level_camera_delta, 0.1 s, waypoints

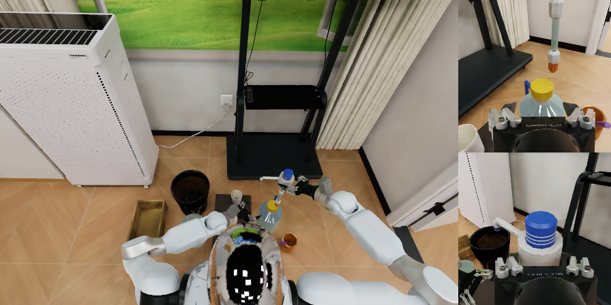R 286 989 628, -60 48 64, 73 0 68, 68. L 176 1224 587, 71 52 48, 55 2 -84, 83. Camera 1549, 2 78 63, 100 -2 0

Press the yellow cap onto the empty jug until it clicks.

R549480519500503500485 L541525522498503503510
